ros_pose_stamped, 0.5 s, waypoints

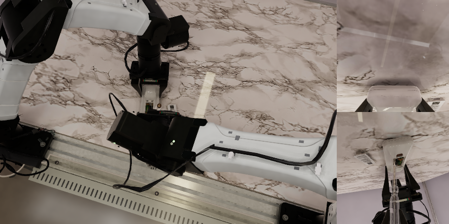R 132 44 114, 64 29 -71, -26 95 15, 11. L 231 94 15, -33 -10 -94, 24 -97 2, 51. Camera -101 -39 701, 39 9 -92, 28 -96 2
right_pose: {position: {x: 0.1322, y: 0.0437, z: 0.1139}, orientation: {x: -0.094, y: 0.921, z: 0.119, w: 0.360}}
right_gripper: {position: 0.0106}
left_pose: {position: {x: 0.2306, y: 0.0944, z: 0.0149}, orientation: {x: 0.978, y: 0.118, z: -0.172, w: 0.029}}
left_gripper: {position: 0.0508}

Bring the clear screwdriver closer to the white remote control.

right_pose: {position: {x: 0.1385, y: 0.0441, z: 0.1065}, orientation: {x: -0.084, y: 0.919, z: 0.118, w: 0.367}}
right_gripper: {position: 0.0000}
left_pose: {position: {x: 0.2263, y: 0.1009, z: 0.0099}, orientation: {x: 0.977, y: 0.112, z: -0.178, w: 0.012}}
left_gripper: {position: 0.0299}
